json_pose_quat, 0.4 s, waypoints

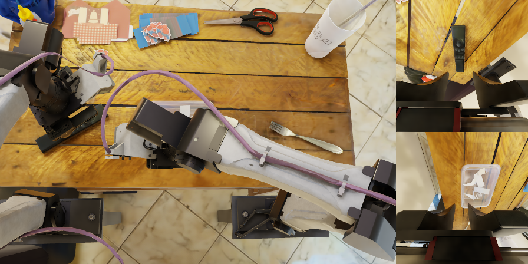R 136 -27 112, 13 24 -96, 99 -2 13, 34. L 201 231 95, 4 -13 -99, -85 -53 3, 64. Camera 0 -6 846, 23 -7 -97, -2 -100 7
{"right": {"position": [0.136, -0.027, 0.112], "rotation": [0.038, -0.703, -0.697, -0.133], "gripper": 0.034}, "left": {"position": [0.201, 0.231, 0.095], "rotation": [0.046, 0.873, -0.482, 0.050], "gripper": 0.064}}

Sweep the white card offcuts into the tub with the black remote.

{"right": {"position": [0.136, -0.021, 0.126], "rotation": [0.042, -0.705, -0.691, -0.153], "gripper": 0.035}, "left": {"position": [0.206, 0.230, 0.107], "rotation": [0.040, 0.872, -0.483, 0.065], "gripper": 0.065}}
